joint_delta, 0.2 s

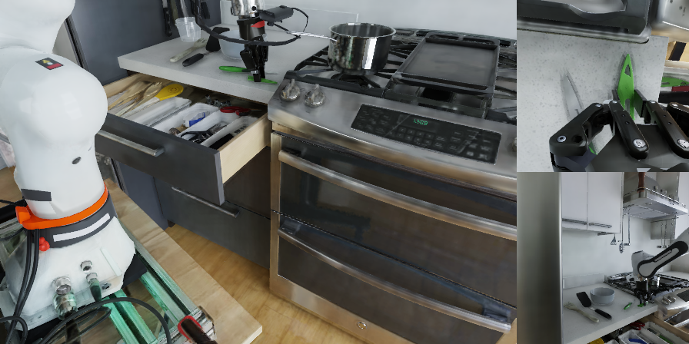R joints 15 22 6 -104 -15 123 -82, 603 187 15, 4 -17 -99, -93 -37 2, 26. Camera -59 -518 363, 55 59 -59, 73 -68 -1

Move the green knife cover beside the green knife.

R497519503530517498507474
